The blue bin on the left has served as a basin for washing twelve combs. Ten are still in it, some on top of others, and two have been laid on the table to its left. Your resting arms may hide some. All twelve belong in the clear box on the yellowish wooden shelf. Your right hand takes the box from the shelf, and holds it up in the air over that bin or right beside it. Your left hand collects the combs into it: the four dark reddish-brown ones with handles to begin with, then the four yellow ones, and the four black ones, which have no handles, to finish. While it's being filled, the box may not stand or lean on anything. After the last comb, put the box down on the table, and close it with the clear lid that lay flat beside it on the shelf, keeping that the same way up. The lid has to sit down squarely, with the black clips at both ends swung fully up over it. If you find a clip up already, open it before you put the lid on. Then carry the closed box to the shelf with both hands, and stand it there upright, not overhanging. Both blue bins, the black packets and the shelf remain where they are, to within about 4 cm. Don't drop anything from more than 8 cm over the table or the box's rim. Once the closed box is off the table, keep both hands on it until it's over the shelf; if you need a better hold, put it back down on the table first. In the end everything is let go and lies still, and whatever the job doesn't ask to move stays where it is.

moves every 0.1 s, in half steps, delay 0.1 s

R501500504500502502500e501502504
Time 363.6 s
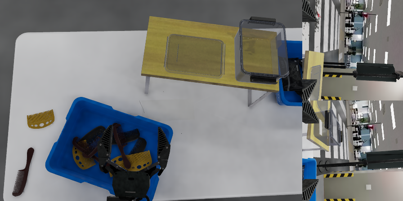C571 R613652291488503599599507512108e619646140 L492653297505492600600495495108e482655148

R503500517499504506500e503508515
R502502533495506513500e506516532
R501504549494508519500e511522547
R494504562491510523500e514526564
R486510573487510524500e515528578
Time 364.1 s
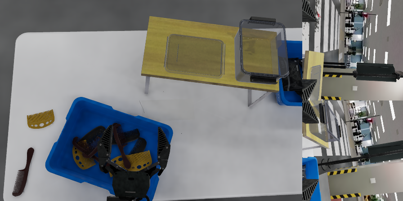C571 R614653298494506600598518505108e620649147 L492653297505492600600495495108e482655148

R473508576485508524500e517526589
R460508578481506523500e519522600
R449508576476504518500e522516608
R440502570475500512500e523508614
R435496561475496503500e523500614
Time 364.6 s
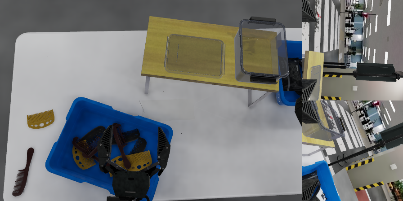C571 R606659317499527596592537490108e625654172 L492653297505492600600495495108e482655148

R436492549474492497500e523490614
R442484538475492491500e521482612
R454476528477492483500e520474606
R466470520480492478500e519468600
R479462514484492477500e519464589
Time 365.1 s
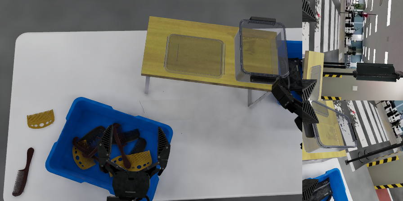C571 R594658324498548588595528487108e630651195 L492653297505492600600495495108e482655148

R488462510487492475500e518462577
R498462508490494476500e516464566
R503464507494496478500e512468551
R503472505497496483500e509476536
R502484502498498489500e506486522
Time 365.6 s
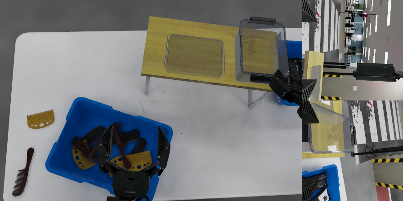C571 R593650325504557582599508489108e634643212 L492653297505492600600495495108e482655148

R502494500e502494509
hold
hold
hold
hold
R499510516500500500460 L491506492485502503494
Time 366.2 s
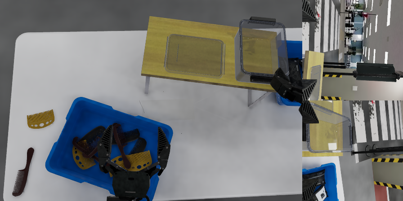C571 R593649326506557582599505490108e634642214 L492653297505492600600495495108e481655148

R499518535500500500460 L485510483469504504494
R502524541500500502460 L478502475464504505488e422472473
R500524541500500502460 L478500475466502508490e409474488
R501526539500500500464 L482504476466506510487
R499526538500500500474 L482504476464506507491
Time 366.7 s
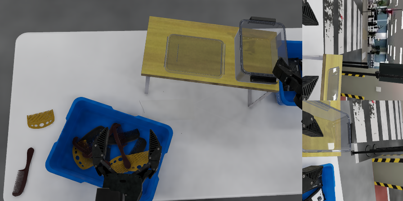C571 R594654334506557582599505490057e633640217 L489657292507521598600496493097e469651145

R499524535500500500485 L478500477466504508489
R498520530500500502495 L477492481468502508492e461510554
R497516524 L475494483468502508488e468520579
R499512518 L470494486467504510491
R498506510500500500463 L470494488468502508488
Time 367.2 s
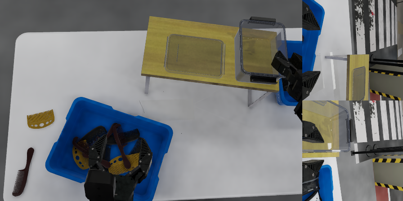C571 R594659342506558582599505490037e632639220 L485662284510557581599499489080e459652158

R497500504500500500463 L469490490470500508492
R496498501500500500473 L467492492470500508489
R496500501500500500492 L459508480458502508492e317390570
L457512471449502509489e298350567
L448520463441500511492e307322569
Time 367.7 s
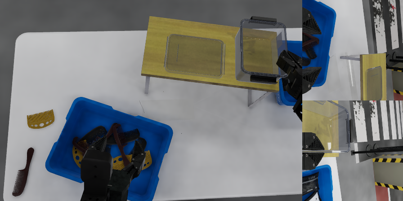C571 R594659342506558582599505489004e631639221 L483661282510571570599500485067e447648178

L444526463440500513494e346314568
L449524470448500514500e398332564
R498492500 L464518477459502510500
R498484500 L474516479462502509500
R500470500 L475512483466502508500e493440558
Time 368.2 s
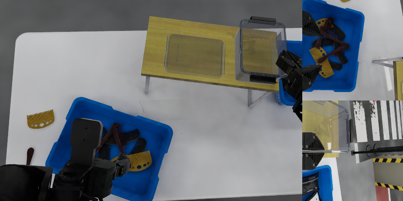C571 R594659342506558581599504490004e631638221 L474665274506594533598500482061e419613193

R502460502 L478508488472502507500e505470550
R505458505 L483506491476502506500
R503466505 L489504494481502502500
R504472503 L493504495485502501500e505488525
R504474503 L493504495489500502500e502482521
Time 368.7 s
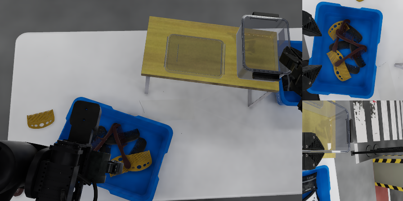C571 R593654342506558581599504490004e631637223 L471667270502599510598500480061e420607203

R506474503 L491502494489500504500
R506474503 L491502494487502504500
R504474503 L495504495487502502500
R504480503 L494502499494500501500
R504486503
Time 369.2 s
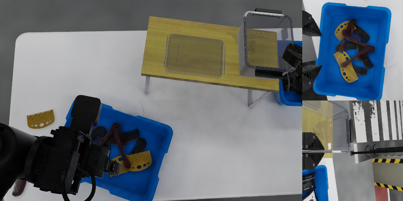C571 R593650342506558581599504490004e630636224 L469668268500600500598500480061e421604208

R504492503
R504492503
R504494501
R502496500
hold
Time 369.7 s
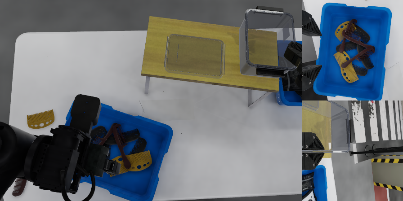C571 R594648342506558581599505490004e630636224 L469668268500600500598500480061e420604208

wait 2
R492500476 L472510499
R485500452 L444518495
R475504440 L427522496500496502500
R483504460 L454514497
R482504458 L454514497500496500495e491476486
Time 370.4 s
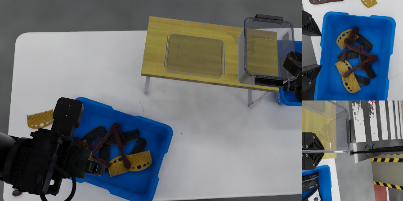C571 R591648334506558582599504489004e630639220 L459671268500600500598500480061e419602205

R482502448 L442520495500498498495e489474484
R473504438 L423518495
R482504458 L456512497
R481502460 L456514497500496500500
R481502450500502500497 L444520497
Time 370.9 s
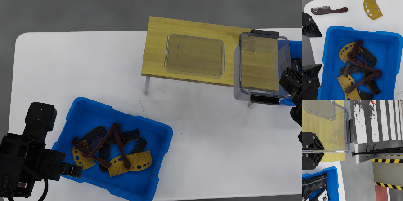C571 R587648323506557582599504489004e630643214 L445675267500600500598500481057e417598201

R473502438 L428520494
R478506457 L456512497
R476506457 L456512497500498500495
R478504447 L445518498498498500495
R467504437 L432520495
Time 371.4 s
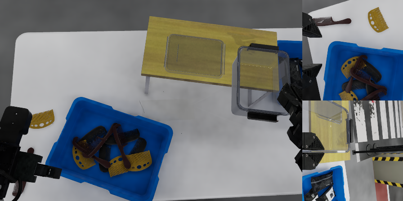C571 R584648311508557582599504487004e628647208 L431680266500600500599500483055e416596199

R476506457 L460512496500498500500
R475510459 L460514496
R475512448 L446522496500498500500
R467514439e478522457 L432526491
R475512459e479516470 L458520494
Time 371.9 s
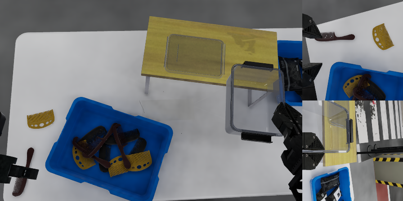C571 R578649298508557582599504488004e626651201 L414685266500600501599500485052e415594196

R472522466498500502497 L469534494
R468534465 L466550497500498498500
R455542457 L459564490
R469530470 L475542493
R471532480 L491548494498498500500
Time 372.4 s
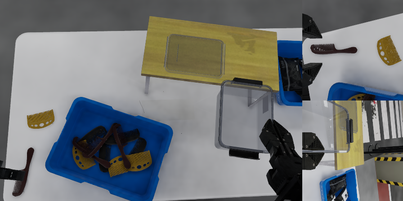C571 R573654291508557582599504487004e623654193 L406694265500600501599500486052e415596196

R470540484 L496564501
R463556479e481510462 L493580495
R473542482e480510468 L497554493
R469546482498500502497 L501524494
R463556483 L500504500
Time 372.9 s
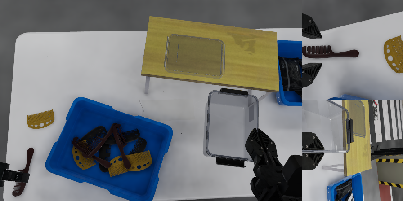C571 R567663288508557582599505487004e620656187 L404706265500600500599500487052e417601198

R461558478
R461558480 L504504501
R463554483 L504504501
R463556481496500499497 L504502501
R476534485
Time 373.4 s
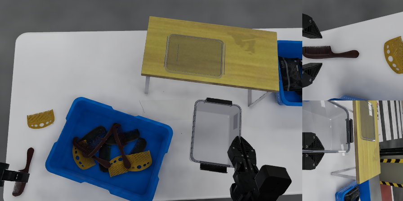C571 R560675285509557582599505486004e618657182 L404707265500600500599500487052e417601198

R478526488
R480526490
R478530490
R482524490
R485518491e503500505
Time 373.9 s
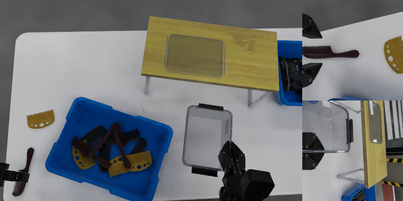C571 R556681283510557581599505485004e615657181 L404707264500600500599500487052e417601198

R485516491e505498507
R489516494
R489516494
R489516494
R491512494
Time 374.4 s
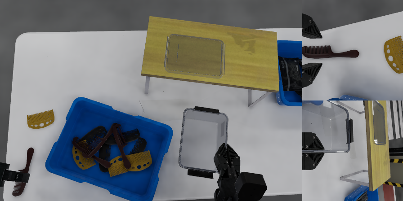C571 R554685282510557581599505485004e615657181 L404707264500600500599500487052e417601198

R493506495
R494502497
R494502497
R494502497
R494502497
R494502497
R496502497
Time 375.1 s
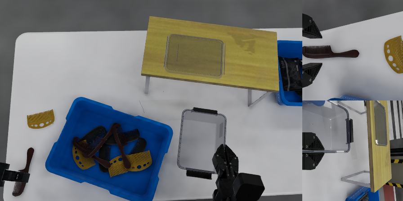C571 R553686282509558581599505486004e615657181 L404707264500600500599500487052e417601198

hold
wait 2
L502506500500498500500
L502512500
L500510500
L498510500
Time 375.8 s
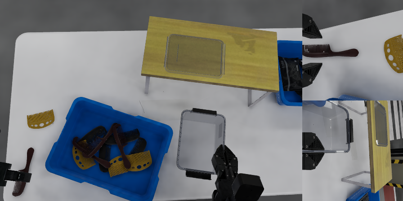C571 R553686282509558581599505486004e615657181 L404708265500600500599500488052e417602199

L498514500500498502500
L498512498
L500510498
L500512500500498500500
L500510498
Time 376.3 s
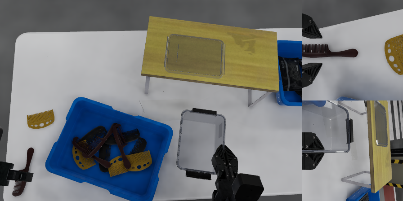C571 R553686282509558581599505486004e615657181 L405711265500600500599500489052e417603199

L498510498
L498514500498498500500
L498512498
L498506498
L496504499
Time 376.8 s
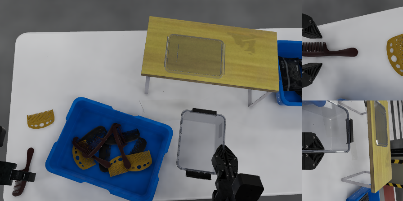C571 R553686282509558581599505486004e615657181 L405714265500600500599500490052e418605200

L498508500
L500508500
L498508498
L496510497
L496510497
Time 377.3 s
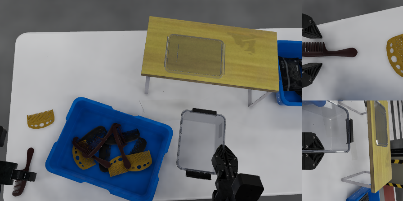C571 R553686282509558581599505486004e615657181 L405715265500600500599500490052e418606201

L496510497
L496510497
L498510498
L500500500
hold
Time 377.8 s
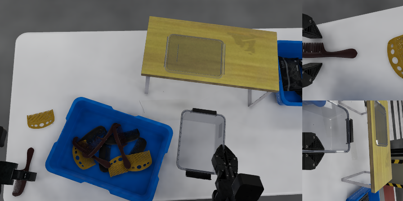C571 R553686282509558581599505486004e615657181 L405716265500600500600500490052e419607201

L500498500
hold
L500498498
L500496500
L498494500500500500487
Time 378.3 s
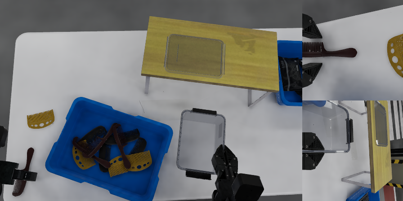C571 R553686282509558581599505486004e615657181 L405716265500600500599500490052e419607201

L496494499500500500487
L498496500500500500469
L498498500500500500475
L500500500500500500482
L502500498500500500487
